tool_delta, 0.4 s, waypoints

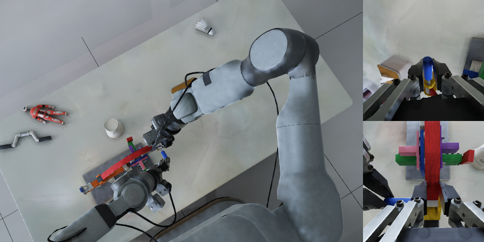R -108 1218 211, -41 88 -23, -50 -1 86, 19. L -54 1229 165, 28 83 47, -74 50 -45, 13. Camera 1365, 0 97 24, 100 0 0

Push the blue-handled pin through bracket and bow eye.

R500500500500500500481 L488499503500500500487
